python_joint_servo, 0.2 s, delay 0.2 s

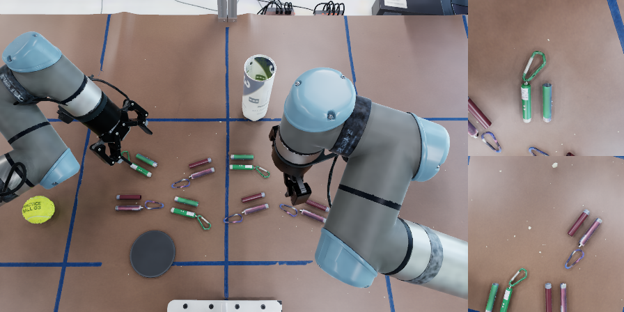R joints 31 -54 114 -111 110 143, 373 -130 182, 0 -1 -100, -97 -24 0, 87. L joints -46 -117 -86 -121 -142 -129, 470 203 103, -20 -37 -91, 88 -48 0, 87. Camera 186 -20 795, 35 -1 -94, -2 -100 1
right.servo_j([0.534, -0.949, 1.997, -1.933, 1.924, 2.496])
right.gripper.move(0.087)
left.servo_j([-0.805, -2.047, -1.508, -2.112, -2.473, -2.256])
left.gripper.move(0.087)

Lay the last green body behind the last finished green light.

right.gripper.move(0.088)
left.servo_j([-0.813, -2.043, -1.534, -2.082, -2.481, -2.248])
left.gripper.move(0.088)
